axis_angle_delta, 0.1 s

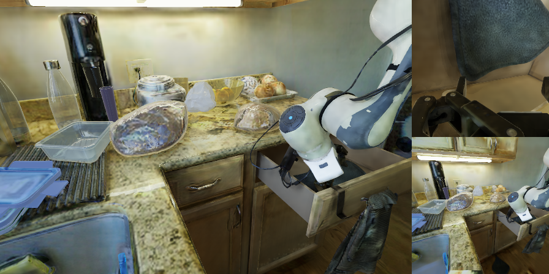R 411 32 -96, -10 -69 -72, 12 -73 67, 88. Camera 154 696 334, 76 -49 -42, -56 -83 -4

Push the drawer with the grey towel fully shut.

position: 0.1 2.7 4.0; rotation: -0.70 0.22 0.68 0.6; gripper: 8.8
